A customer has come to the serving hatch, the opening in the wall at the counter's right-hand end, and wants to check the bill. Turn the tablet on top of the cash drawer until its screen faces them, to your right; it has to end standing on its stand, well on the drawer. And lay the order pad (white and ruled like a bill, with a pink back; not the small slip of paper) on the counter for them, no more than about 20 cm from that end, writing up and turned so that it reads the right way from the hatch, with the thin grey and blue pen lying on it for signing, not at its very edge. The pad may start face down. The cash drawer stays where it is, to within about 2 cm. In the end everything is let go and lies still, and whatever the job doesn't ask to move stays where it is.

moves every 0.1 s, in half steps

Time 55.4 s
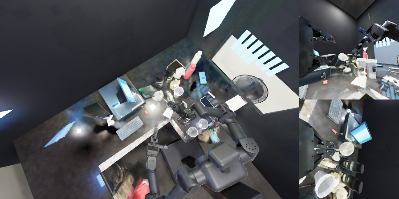C573 R547781325438556554566500575006e665764287 L516776274514485598495599516050e522764131

R631500554498522500494
R633500556500522500494e590518481
R633500554500522498494e588516477
R633504548498522498494
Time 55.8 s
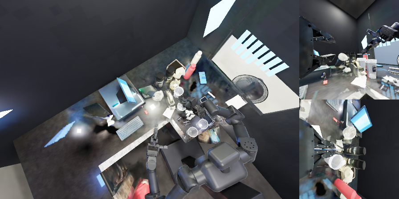C573 R573780336447557563576500565007e683766284 L516776274514485598495599516050e522764131

R635504548498524500494
R637506542500526500494
R637510536500526498494
R636514528498526498494
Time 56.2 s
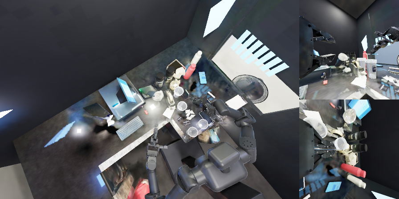C573 R600781344458557571586501550007e702764278 L516776274514485598495599516050e522764131

R638516524498526498494e585492447
R640518518498528498494e583488441
R640522512498530498494
R640526506498530498494
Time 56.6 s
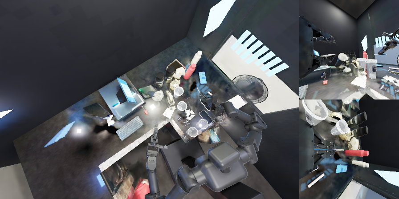C573 R627783348473557577595501532007e718759267 L516776274514485598495599516050e522764131

R640530500496530498494
R640534494496530498494
R640536488496530496494
R640540482496532496494e543498413
